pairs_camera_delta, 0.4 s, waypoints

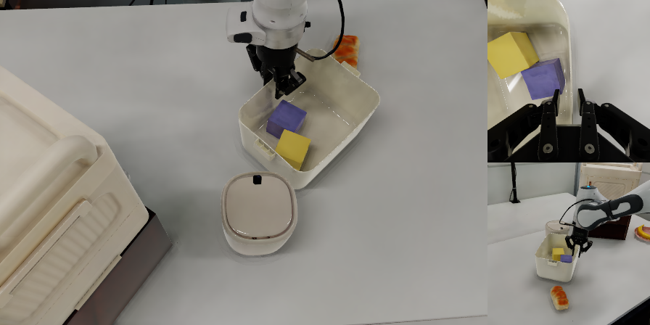R 63 -154 897, 3 43 90, -69 -64 33, 31. Camera 864, 2 -40 -91

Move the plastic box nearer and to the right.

position x=-3 y=-3 z=+3 rotation rx=-0.4 ry=-0.3 rz=+0.1 grip=-30
